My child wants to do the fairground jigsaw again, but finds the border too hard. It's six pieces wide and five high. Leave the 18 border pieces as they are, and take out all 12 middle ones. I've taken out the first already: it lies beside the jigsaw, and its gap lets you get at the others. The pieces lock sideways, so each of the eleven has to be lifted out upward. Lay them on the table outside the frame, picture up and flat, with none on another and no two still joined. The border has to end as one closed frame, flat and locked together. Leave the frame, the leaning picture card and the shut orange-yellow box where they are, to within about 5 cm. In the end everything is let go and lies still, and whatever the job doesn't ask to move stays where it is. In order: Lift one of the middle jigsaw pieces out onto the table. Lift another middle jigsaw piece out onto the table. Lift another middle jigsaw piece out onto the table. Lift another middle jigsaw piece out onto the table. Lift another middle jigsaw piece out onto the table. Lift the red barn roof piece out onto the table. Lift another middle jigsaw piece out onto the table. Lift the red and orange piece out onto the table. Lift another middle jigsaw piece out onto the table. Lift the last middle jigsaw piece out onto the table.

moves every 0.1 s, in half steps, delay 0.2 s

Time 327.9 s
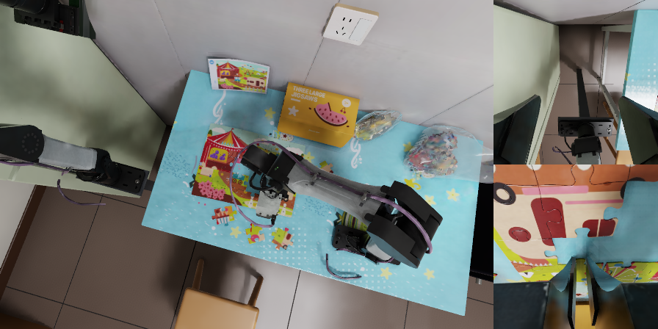C580 R523707282500600500403500524011 L404635352513588546597498475087

R493476504506500506500
R492468506506500508500
R490462507508500511500
R488454507509500513500
R486446507510500515500
R488446507510500515500
R488448507510500515500
R491464505507500510500
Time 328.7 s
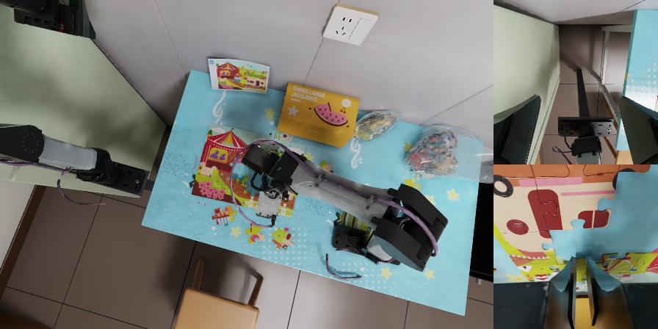C580 R522703283496600503403495524011 L404635352513588546597498475087

R495478503504500507500
R498490501502500504500
R499496498501500502500
R500500500500500500500
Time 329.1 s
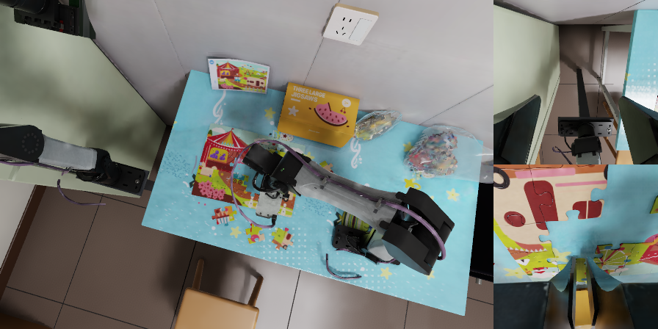C580 R521702283494600504403494524011 L404635352513588546597498475087

R502504499
R501504497
R501504497
hold
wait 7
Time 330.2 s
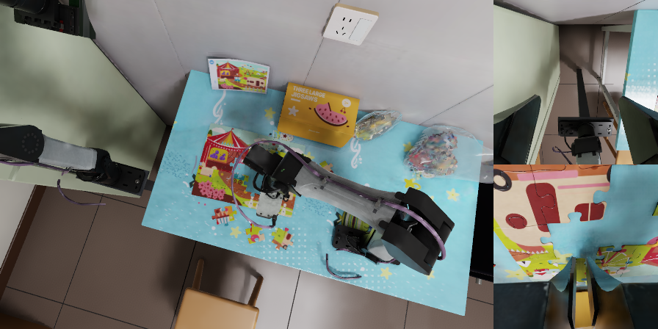C580 R521702283494600504403493524011 L404635352513588546597498475087

hold
R515480485498512496500
R529460469496524497500
R550458449495534496500
R563458431496536497500
R568466428495534496500
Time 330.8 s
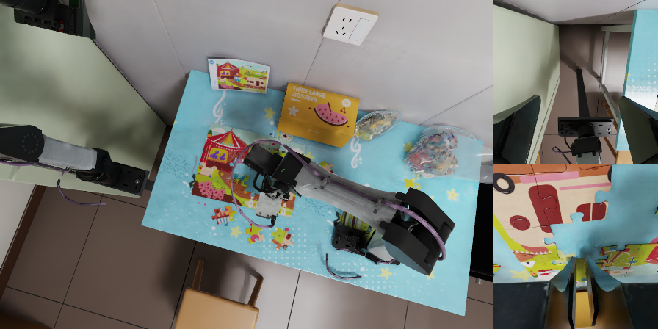C580 R524700280495600504406494532010 L404635352513588546597498475087

R571478429495534496500
R572484430497534495500
R571486429497534495500
R571486429497536495500
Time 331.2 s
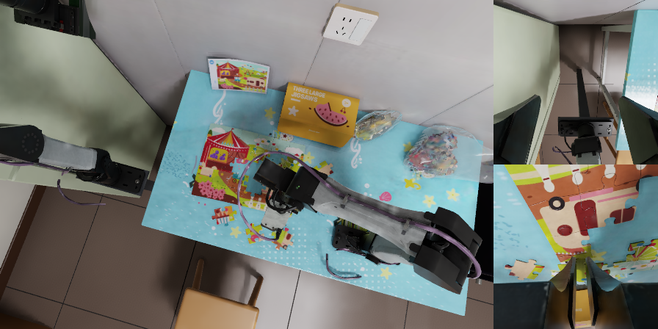C580 R534698269496600502411496545010 L404635352513588546597498475087

R568488432498538496500
R562492442497536495500
R555502450497536495500
R545510461495538496500
